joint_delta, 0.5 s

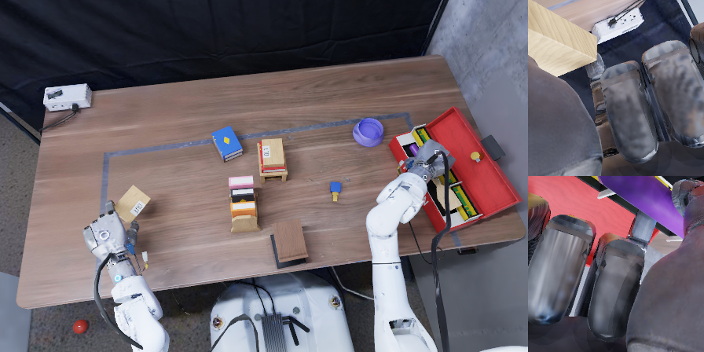R joints -56 7 5 -105 -109 -46 34, 540 -463 117, 29 -25 -92, -20 93 -32, 16, tips -49 -152 236, -46 -177 237, -25 -147 137, -3 -149 134, 15 -155 126. L joints 85 20 -3 -121 75 29 -2, 500 399 121, 50 23 -84, 59 62 52, 59, tips -79 133 229, -81 206 228, -35 153 129, -16 156 127, 5 164 120. Camera 117 77 1038, 43 -8 -90, -18 -98 0

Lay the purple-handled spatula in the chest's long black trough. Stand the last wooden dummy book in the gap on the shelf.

R560499502639568419371484 L544571508474545460546457i500500500
